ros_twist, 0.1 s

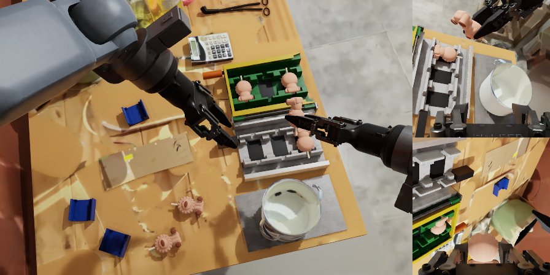R 454 -118 185, 46 76 -45, -35 63 70, 36. L 412 4 208, -25 -59 -77, -88 -19 43, 55. Camera 158 -8 868, 35 8 -93, 3 -100 -7

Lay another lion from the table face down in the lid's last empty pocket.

right_twist: {linear: {x: 0.004, y: -0.025, z: -0.093}, angular: {x: -0.58, y: 0.23, z: -0.12}}
right_gripper: {position: 0.000}
left_twist: {linear: {x: -0.045, y: 0.058, z: -0.088}, angular: {x: 0.39, y: -0.28, z: -0.18}}
left_gripper: {position: 0.057}
